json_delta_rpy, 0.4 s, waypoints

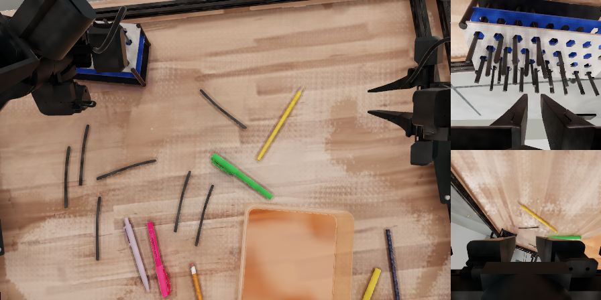R 124 -268 117, 24 75 -61, -94 3 -34, 30. L 263 195 168, 55 -4 -83, 10 99 2, 11. Camera 5 -8 699, 11 -1 -99, -11 -99 0

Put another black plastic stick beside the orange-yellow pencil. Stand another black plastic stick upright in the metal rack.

{"right": {"rotation": {"roll": 0.0, "pitch": -0.1, "yaw": 0.0}}, "left": {"position": {"x": -41.5, "y": -102.9, "z": -21.0}, "rotation": {"roll": -15.5, "pitch": 30.1, "yaw": 6.8}, "grip": 0.28}}
